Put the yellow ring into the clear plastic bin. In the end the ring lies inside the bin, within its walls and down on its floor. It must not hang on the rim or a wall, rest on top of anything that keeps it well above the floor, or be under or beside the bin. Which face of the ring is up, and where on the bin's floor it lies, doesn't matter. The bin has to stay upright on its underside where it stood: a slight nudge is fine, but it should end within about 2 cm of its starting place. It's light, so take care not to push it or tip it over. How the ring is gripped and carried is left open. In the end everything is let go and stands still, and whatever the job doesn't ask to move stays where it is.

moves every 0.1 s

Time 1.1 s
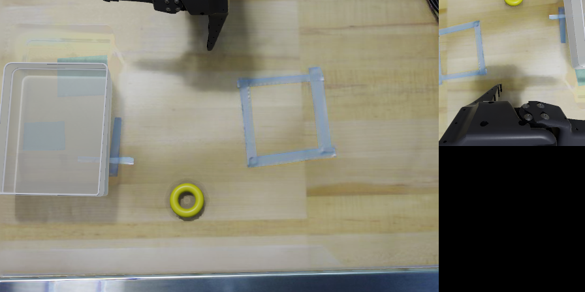C579 R491665311505588453600492495115

R500499490501500501488
R499500480503500501488
R499500472504499502474
R499499467504499502480
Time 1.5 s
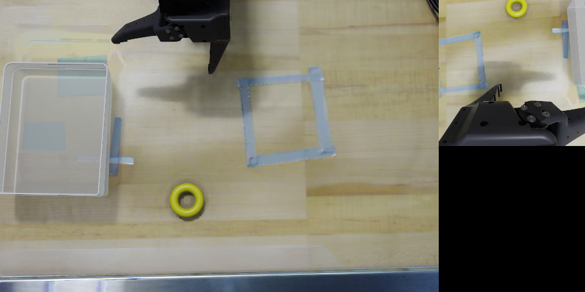C579 R491665302504590457600495497095

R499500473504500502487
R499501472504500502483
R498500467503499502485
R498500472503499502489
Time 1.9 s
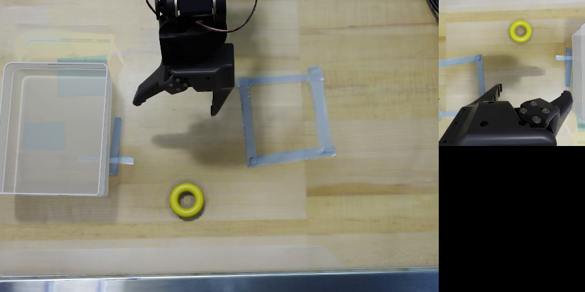C579 R492665290502592461600498501074

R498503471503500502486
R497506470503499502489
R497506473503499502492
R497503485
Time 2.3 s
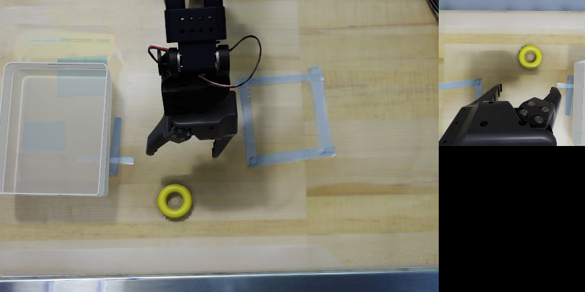C579 R492666279502593463600500504062

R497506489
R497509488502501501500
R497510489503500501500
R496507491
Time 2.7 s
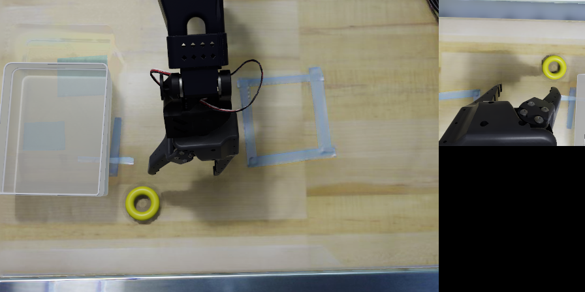C579 R493668274501593464600501506062

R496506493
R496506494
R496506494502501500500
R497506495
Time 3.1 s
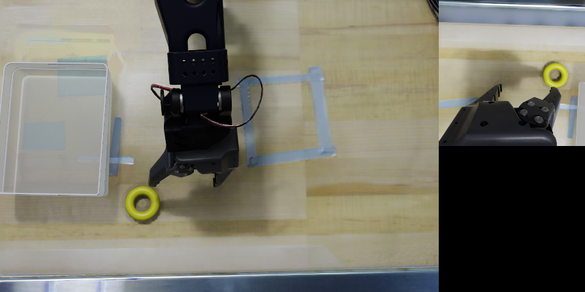C579 R493670271501593464600501506062

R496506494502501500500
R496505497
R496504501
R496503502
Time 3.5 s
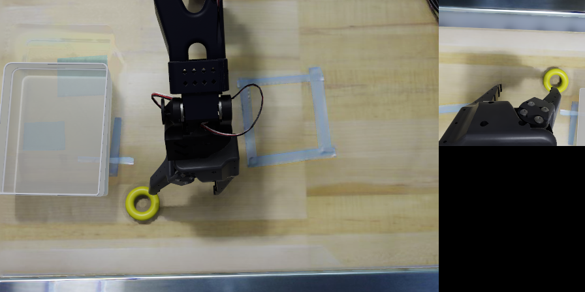C579 R493670269501593464600501507062

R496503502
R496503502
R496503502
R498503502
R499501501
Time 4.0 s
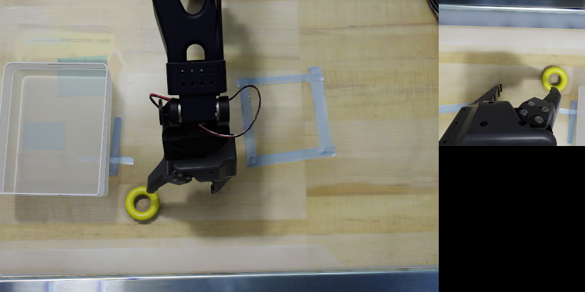C579 R492671270501594465600501505062

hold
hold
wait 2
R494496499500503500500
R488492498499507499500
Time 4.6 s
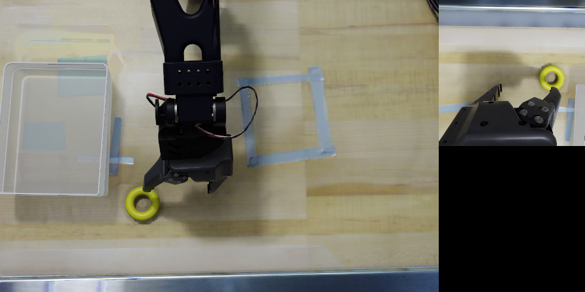C579 R490670270500594466600501503062

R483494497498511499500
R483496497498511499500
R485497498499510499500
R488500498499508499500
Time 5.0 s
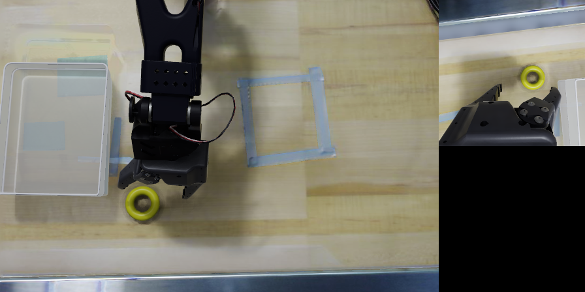C579 R484669269496593464599500490062

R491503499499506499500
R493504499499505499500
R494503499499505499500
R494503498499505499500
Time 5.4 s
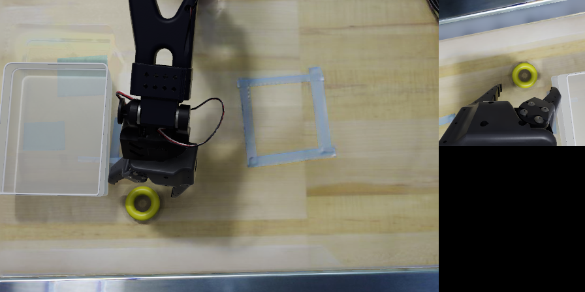C579 R481670270495594467599499483062

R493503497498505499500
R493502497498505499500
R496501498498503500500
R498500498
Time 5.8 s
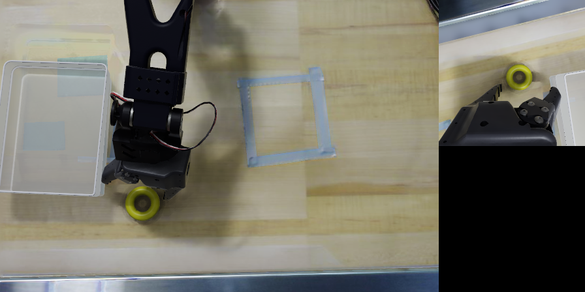C579 R479671269494594466598499479062

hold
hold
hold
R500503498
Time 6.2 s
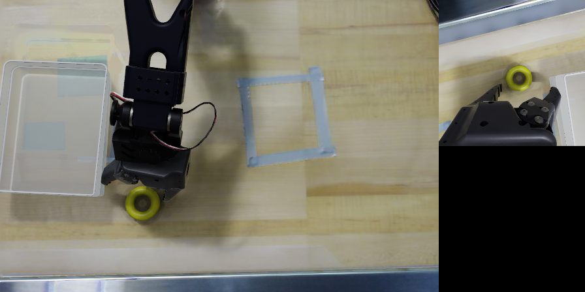C579 R479671269494594465598499479062

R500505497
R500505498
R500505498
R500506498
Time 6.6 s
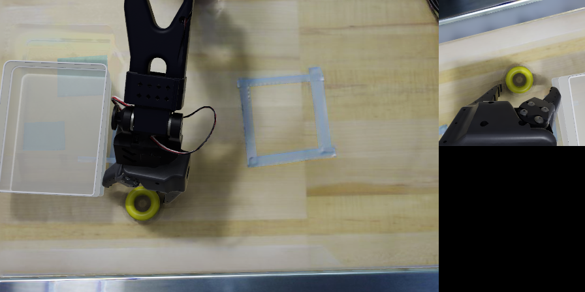C579 R479674268494594466598499479062

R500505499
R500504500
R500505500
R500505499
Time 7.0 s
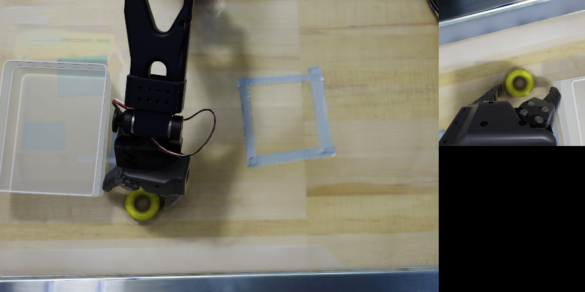C579 R478675267494593464598499479062

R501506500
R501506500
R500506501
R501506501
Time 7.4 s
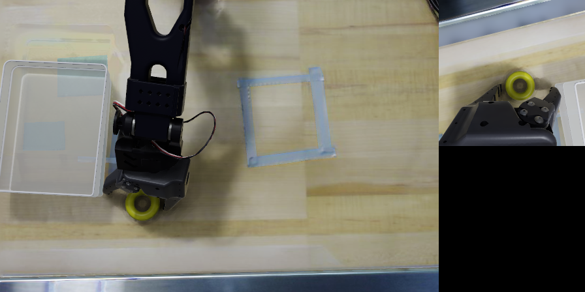C579 R478676266494592462598498479062

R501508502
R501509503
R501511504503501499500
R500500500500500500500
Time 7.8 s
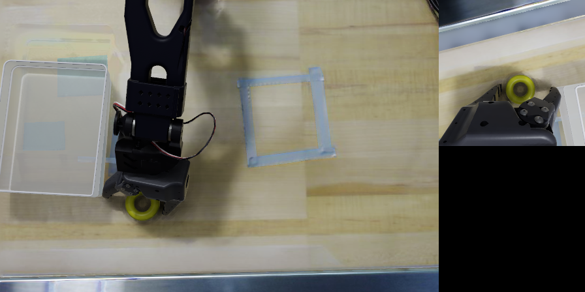C579 R478676265493591459598498479062

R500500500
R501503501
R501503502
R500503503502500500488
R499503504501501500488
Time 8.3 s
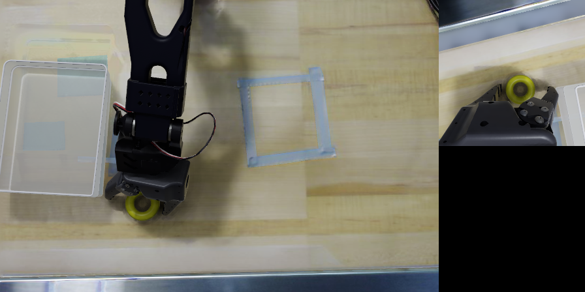C579 R478676265493591459598498479055

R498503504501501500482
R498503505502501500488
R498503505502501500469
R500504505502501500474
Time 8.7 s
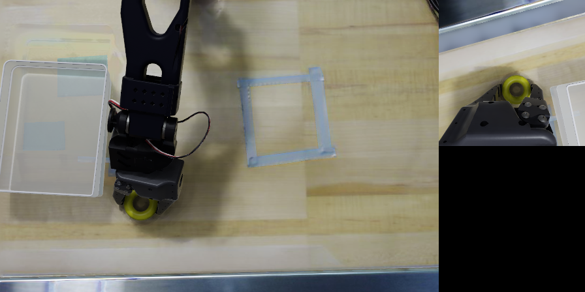C579 R476675265492591459597498476038

R502504504502500500480
R502504503502499500480
R502504504502499500480
R502497504
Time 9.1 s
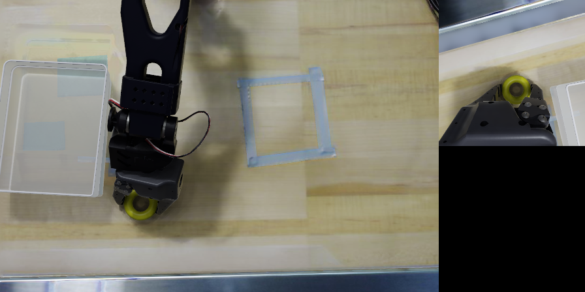C579 R476675265492591458597498476038

R502488503
R501470501
R501455498
R500450493496500501490
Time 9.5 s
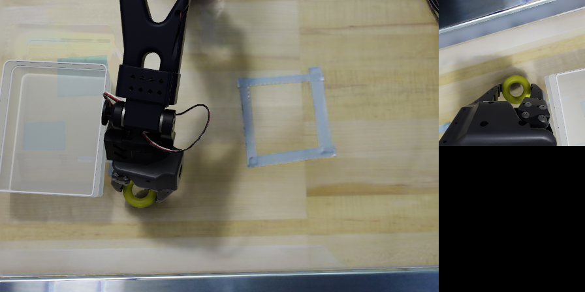C579 R477667268493594466597498476037

R500455494495500501490
R500473496496500501490
R500486496496499501490
R500493498497499501490
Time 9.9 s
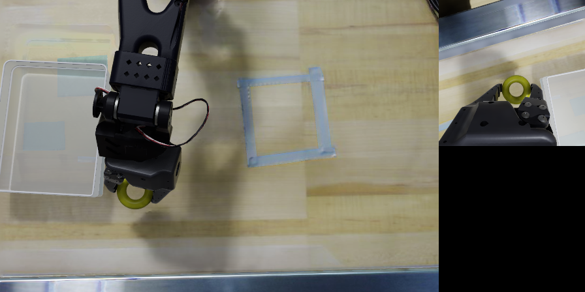C579 R477660267493593465597498476037

R500493498
R500493498
R500493498
R500494499
R500497499
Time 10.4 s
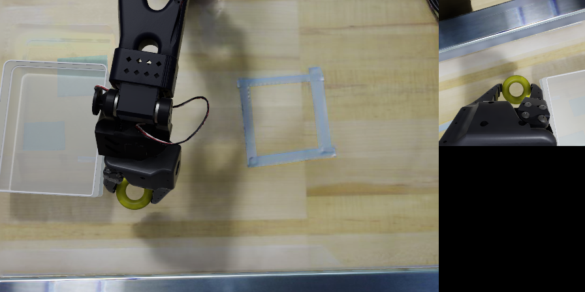C579 R477659267493593463597498476037

R500498499
hold
hold
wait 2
R496500503501504499490
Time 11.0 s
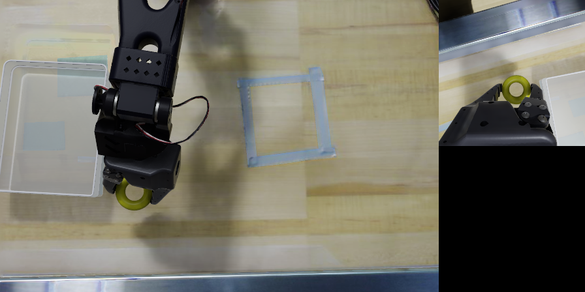C579 R477659267493593463597498476037

R492499506501508498490
R486499510501513497490
R482500513501517496490
R482501515502518496490
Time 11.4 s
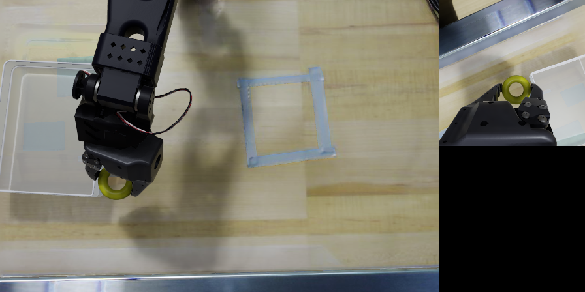C579 R471657270490592463592495461037

R483501515502517496490
R483501515502517496490
R483502515502518496490
R483501514502518496490
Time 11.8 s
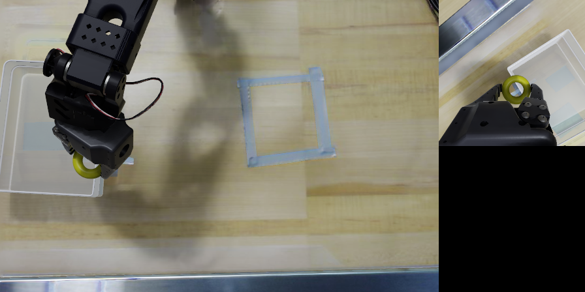C579 R464656275486594467580491440037

R483501514502518496490
R484501514501518496490
R484502514501518496490
R484505513501518496490
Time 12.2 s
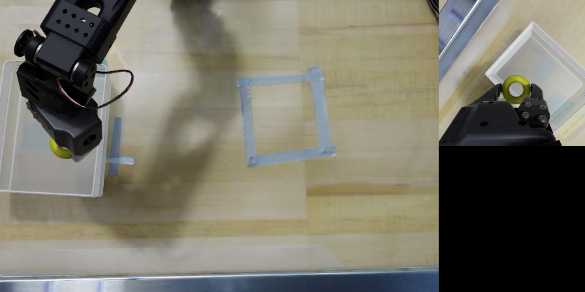C579 R457656280483594471563488423037

R484509514501518496490
R486521513502516496490
R488528511502514497490
R492523507501510498490
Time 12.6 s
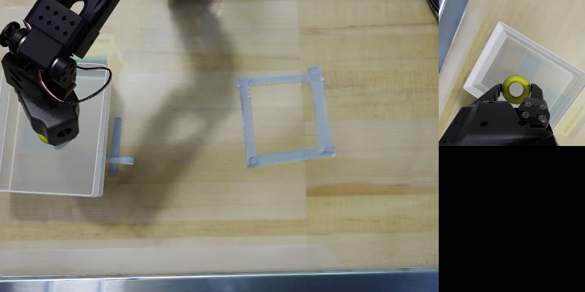C579 R452662285482595475546486413037

R497521504501505498490
R499522502
R500521503
R500517503
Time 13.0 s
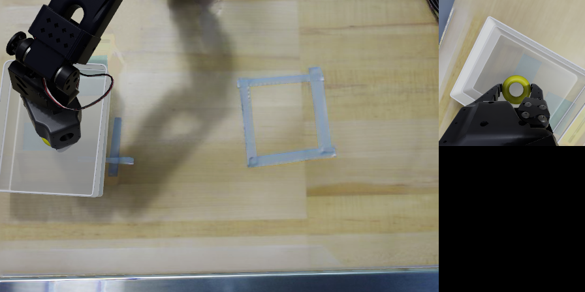C579 R451668285482595475545486412037

R500514502
R500513502
R500512502
R500512503
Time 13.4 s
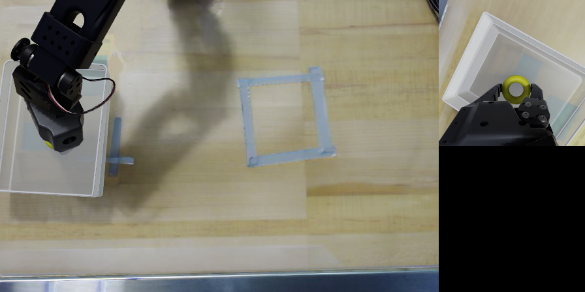C579 R451671285482595475545486412037

R500512503
R501511503
R501508502
R500505502
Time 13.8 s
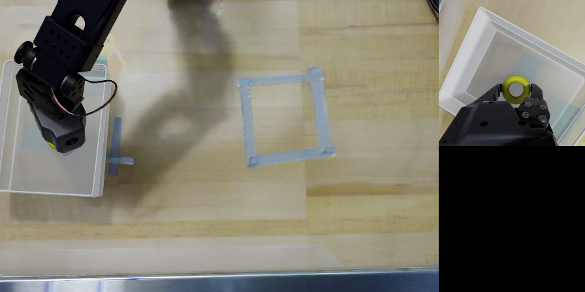C579 R451673285482595476545486412037

R500505502
R500504501
R500504502
R500503502
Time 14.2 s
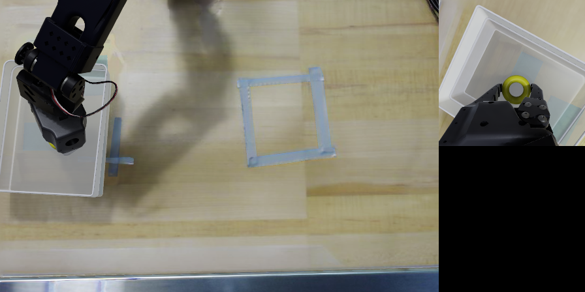C579 R451674285482595476544486411037

R500502501
hold
hold
R500501501500501500514
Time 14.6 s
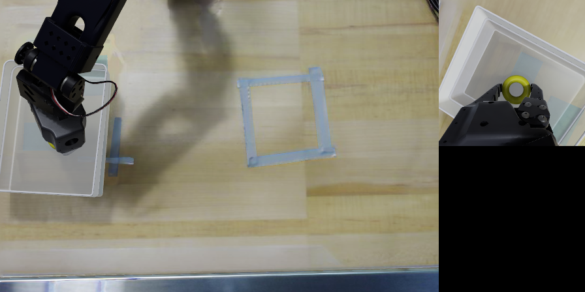C579 R451674285482595476543486411038

R500501501500501500512
R500501500501500500510
hold
hold
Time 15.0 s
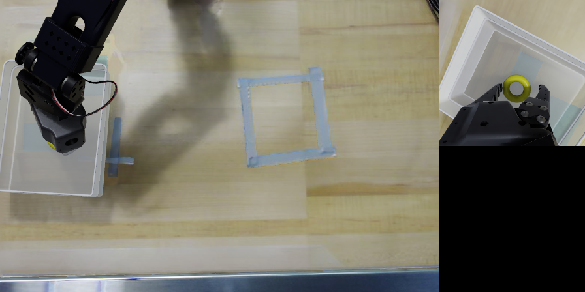C579 R451674285482595476543486411048

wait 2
R501498499
R501496499500499500500
R501486499
R501475499
R502457501497499502500
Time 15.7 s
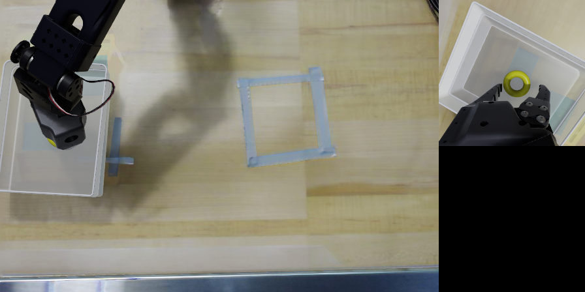C579 R452670287485597480542488410048

R504443503494499504500
R506451507491499506500
R508463510490499507500
R506480508495499504500
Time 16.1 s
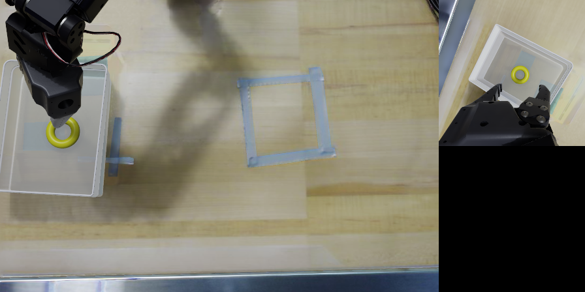C579 R454653289478593469543481412048

R503493503
R502497501
R501497501
R501497501
R501497501
R501497501
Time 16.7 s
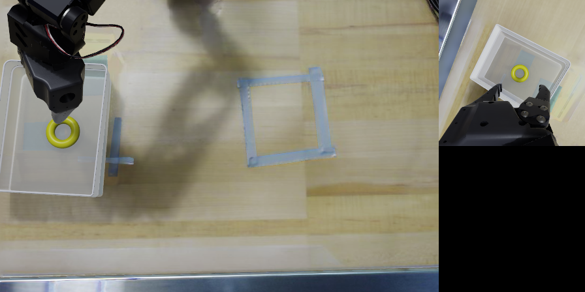C579 R455652290478592469544481412048

R500499500
hold
hold
hold
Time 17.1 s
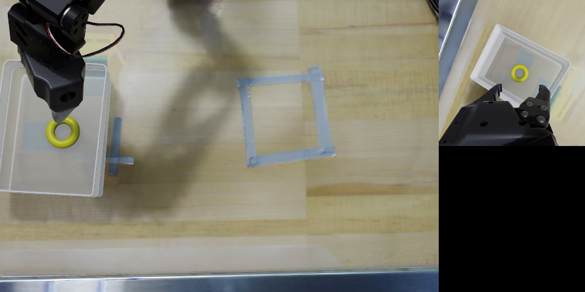C579 R455652290478592469544481412048

hold
hold
hold
hold
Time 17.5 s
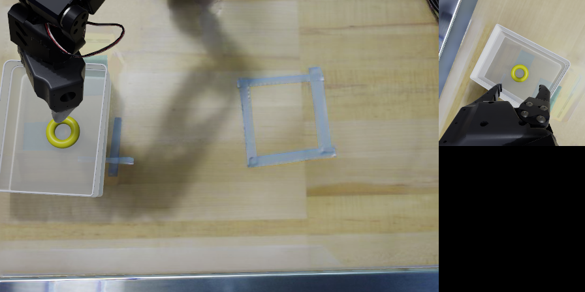C579 R455652290478592469544481412048

hold
hold
hold
hold
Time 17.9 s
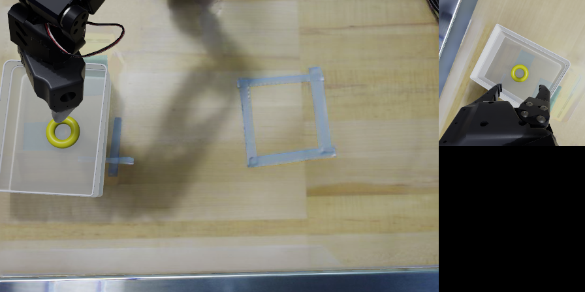C579 R455652290478592469544481412048

done
